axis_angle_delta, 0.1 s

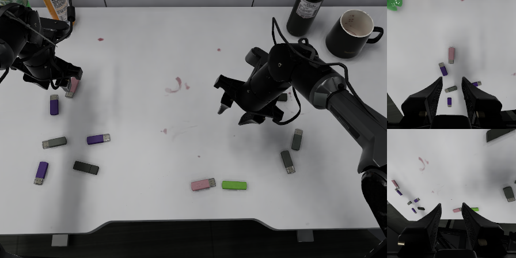R 323 -99 127, -1 34 -94, -40 -87 -31, 43. L 402 284 101, 1 0 -100, -16 -99 0, 42. Camera 0 -1 852, 37 -2 -93, 0 -100 2

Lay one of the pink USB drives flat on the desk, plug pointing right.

right position: 2.1 2.1 -1.1; rotation: 0.19 0.46 -0.87 5.7; gripper: 4.2
left position: 2.3 -0.1 -1.5; rotation: 0.00 0.57 -0.82 1.4; gripper: 4.2
